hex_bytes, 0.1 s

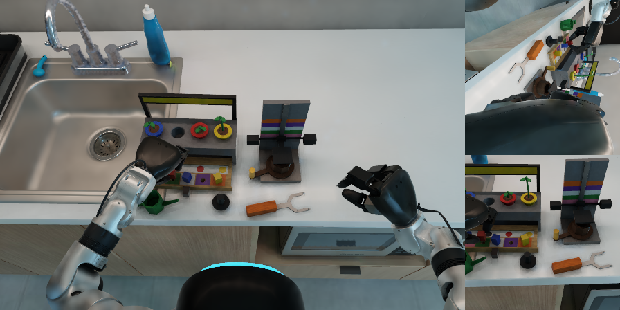R 204 599 280, -79 54 30, -47 -84 28, 23, tips -43 70 120, -38 99 115, -61 44 48. L -155 675 361, 15 99 5, 68 -14 72, 21, tips 38 73 122, 39 99 116, 60 45 47. Camera 722, -2 86 51, 100 2 0

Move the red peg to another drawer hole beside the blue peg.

800800800800800800B628008008008008008008008008008047FF81A800800800F118008008007FB7F47FD800800800
